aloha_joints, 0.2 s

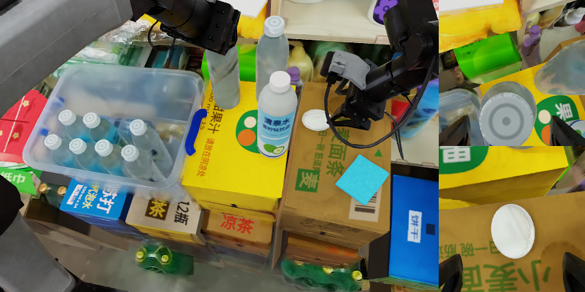R joints 18 131 102 -46 -28 -58, 450 -86 48, 9 52 -85, 98 -17 -1, 77. L joints -19 108 100 -48 0 0, 461 151 207, 53 -18 -83, -32 -95 0, 61. Camera 63 30 590, 43 17 -89, 19 -98 -10
[-0.336, 1.884, 1.746, -0.838, -0.003, -0.006, 0.62, 0.310, 2.294, 1.788, -0.797, -0.482, -1.021, 0.78]

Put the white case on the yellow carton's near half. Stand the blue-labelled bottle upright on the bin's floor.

[-0.337, 1.898, 1.777, -0.892, -0.001, -0.006, 0.63, 0.310, 2.294, 1.788, -0.797, -0.482, -1.021, 0.77]
